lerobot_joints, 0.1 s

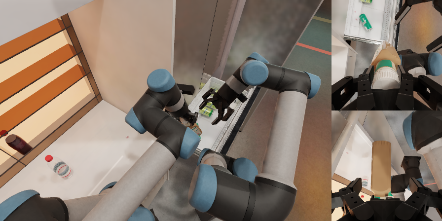R joints -227 -124 107 -40 -66 32, 236 -162 654, -4 64 -77, -100 -7 0, 85. L joints -245 -115 109 -104 -101 -18, 242 -62 663, -3 -38 -92, -75 -60 27, 42. Camera -126 198 1313, 55 -25 -79, -41 -91 0
{"right_j1.pos": -227.2, "right_j2.pos": -124.2, "right_j3.pos": 107.2, "right_j4.pos": -40.0, "right_j5.pos": -66.2, "right_j6.pos": 31.8, "right_grip.pos": 100, "left_j1.pos": -244.6, "left_j2.pos": -114.9, "left_j3.pos": 108.9, "left_j4.pos": -103.5, "left_j5.pos": -101.0, "left_j6.pos": -17.7, "left_grip.pos": 49}

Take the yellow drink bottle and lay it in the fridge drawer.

{"right_j1.pos": -227.2, "right_j2.pos": -124.2, "right_j3.pos": 107.2, "right_j4.pos": -40.0, "right_j5.pos": -66.2, "right_j6.pos": 31.8, "right_grip.pos": 100, "left_j1.pos": -247.4, "left_j2.pos": -115.2, "left_j3.pos": 106.8, "left_j4.pos": -105.3, "left_j5.pos": -101.1, "left_j6.pos": -19.8, "left_grip.pos": 3}
